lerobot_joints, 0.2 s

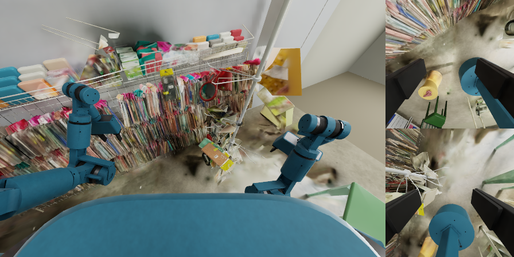R joints 132 -106 92 116 -28 -141 -153, 381 -433 760, 25 -3 -97, -66 -73 -15, 72. L joints -125 -88 105 -109 -15 141 -24, 471 426 785, 1 1 -100, 2 -100 -1, 72. Torso joints 115. Base. Camera 63 2 1346, 65 0 -76, -1 -100 0
{"right_j1.pos": 132.3, "right_j2.pos": -106.5, "right_j3.pos": 91.9, "right_j4.pos": 115.9, "right_j5.pos": -27.9, "right_j6.pos": -141.0, "right_j7.pos": -153.4, "right_grip.pos": 100, "left_j1.pos": -124.5, "left_j2.pos": -88.1, "left_j3.pos": 105.1, "left_j4.pos": -109.2, "left_j5.pos": -15.0, "left_j6.pos": 141.1, "left_j7.pos": -24.3, "left_grip.pos": 100, "t1.pos": 115.0, "forward.pos": 0.0, "left.pos": 0.0, "turn_left.pos": 0.0}

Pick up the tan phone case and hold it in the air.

{"right_j1.pos": 132.3, "right_j2.pos": -106.5, "right_j3.pos": 91.9, "right_j4.pos": 115.9, "right_j5.pos": -27.9, "right_j6.pos": -141.0, "right_j7.pos": -153.4, "right_grip.pos": 100, "left_j1.pos": -124.5, "left_j2.pos": -88.1, "left_j3.pos": 105.1, "left_j4.pos": -109.2, "left_j5.pos": -15.0, "left_j6.pos": 141.1, "left_j7.pos": -24.3, "left_grip.pos": 100, "t1.pos": 115.0, "forward.pos": -1.7, "left.pos": 9.1, "turn_left.pos": -1.1}
